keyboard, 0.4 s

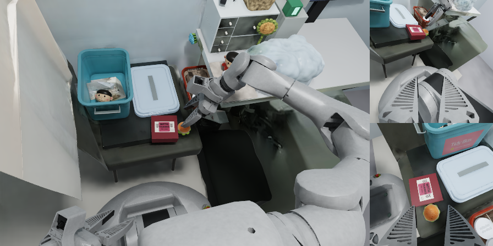R 124 875 484, -41 91 -2, 14 8 99, 73. L -76 791 94, 55 69 47, 83 -40 -39, 61. Camera 982, 12 88 46, 99 -14 0

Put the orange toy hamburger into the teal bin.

R> d14 f16 s2 i2 q6 l4 L> x1
